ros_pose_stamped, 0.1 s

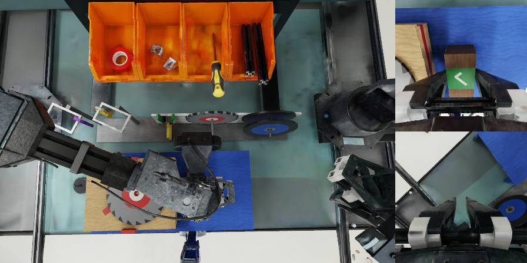R -211 -283 241, -20 17 -96, 65 76 0, 17. L -198 -12 118, 0 0 -100, 0 -100 0, 42. Camera -147 -6 682, 16 -2 -99, -2 -100 2
right_pose: {position: {x: -0.2109, y: -0.2834, z: 0.2407}, orientation: {x: -0.346, y: -0.929, z: -0.045, w: 0.125}}
right_gripper: {position: 0.0168}
left_pose: {position: {x: -0.1977, y: -0.0121, z: 0.1178}, orientation: {x: -1.000, y: -0.002, z: 0.001, w: 0.002}}
left_gripper: {position: 0.0418}

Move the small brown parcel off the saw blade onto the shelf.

right_pose: {position: {x: -0.2110, y: -0.2832, z: 0.2409}, orientation: {x: -0.346, y: -0.929, z: -0.045, w: 0.125}}
right_gripper: {position: 0.0175}
left_pose: {position: {x: -0.1930, y: -0.0120, z: 0.1141}, orientation: {x: -1.000, y: -0.006, z: 0.001, w: 0.001}}
left_gripper: {position: 0.0000}
